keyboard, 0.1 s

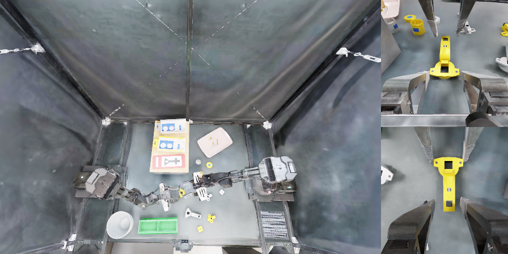R 37 1084 119, -48 87 -13, -26 0 97, 33. L -41 1116 101, 83 51 24, 27 1 -96, 49. Camera 1135, 2 90 44, 100 -3 0

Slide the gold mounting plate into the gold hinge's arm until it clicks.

R> d10 r1 s9 L> x42
